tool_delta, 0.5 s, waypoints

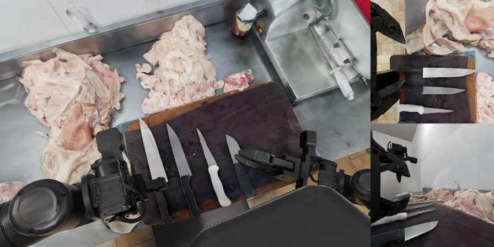R 150 647 124, -96 1 28, 1 100 -1, 52. L -122 643 17, 1 100 0, 95 -1 30, 95. Camera 807, 0 95 32, 100 0 0

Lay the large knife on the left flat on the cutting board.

R500500500500500500501 L502499497500501500499
